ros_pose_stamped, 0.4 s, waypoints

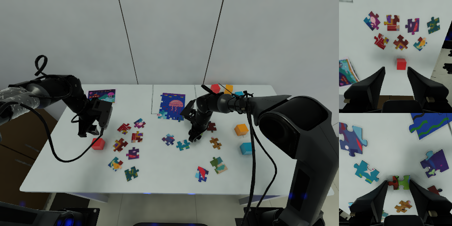R 333 -123 13, -3 2 -100, 83 -56 -3, 54. L 310 288 127, -1 0 -100, -100 -2 1, 56. Camera 9 0 617, 60 1 -80, 0 -100 -1
right_pose: {position: {x: 0.3330, y: -0.1234, z: 0.0133}, orientation: {x: -0.882, y: -0.471, z: 0.007, w: 0.016}}
right_gripper: {position: 0.0544}
left_pose: {position: {x: 0.3105, y: 0.2878, z: 0.1273}, orientation: {x: 0.714, y: -0.700, z: -0.004, w: 0.005}}
left_gripper: {position: 0.0562}

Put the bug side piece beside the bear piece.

right_pose: {position: {x: 0.3366, y: -0.1223, z: 0.0239}, orientation: {x: -0.882, y: -0.471, z: 0.004, w: 0.008}}
right_gripper: {position: 0.0694}
left_pose: {position: {x: 0.3103, y: 0.2875, z: 0.1270}, orientation: {x: 0.714, y: -0.700, z: -0.004, w: 0.005}}
left_gripper: {position: 0.0559}
